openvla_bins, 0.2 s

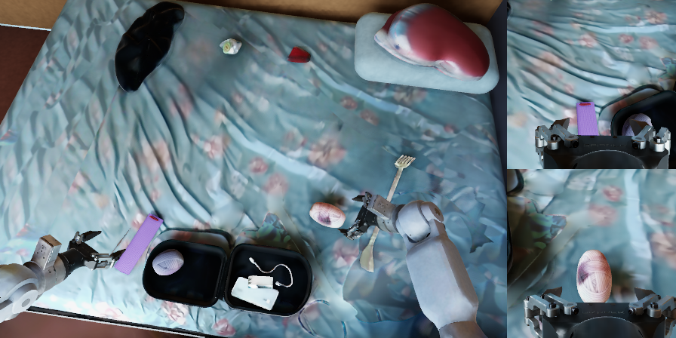R 279 139 1197, -38 6 92, 47 -85 25, 103. L -380 194 1055, 37 -15 92, 83 49 -25, 87. Camera 1251, 0 -46 -89

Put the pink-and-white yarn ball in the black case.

125 129 138 128 128 123 255 128 128 128 128 128 128 216
